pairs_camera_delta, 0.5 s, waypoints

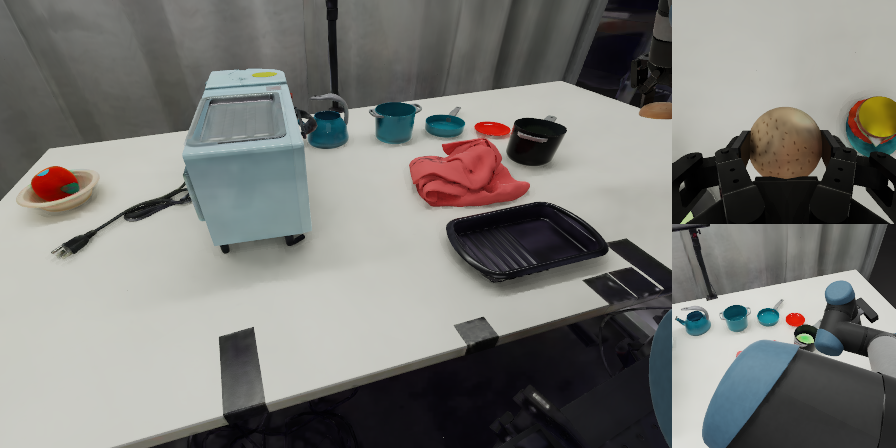R 641 -228 641, 45 60 66, 30 59 -75, 58. Camera 416, -4 -78 -63

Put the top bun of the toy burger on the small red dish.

position x=-143 y=-123 z=+171 rotation rx=-1.7 ry=-23.7 rz=-18.9 grip=-40
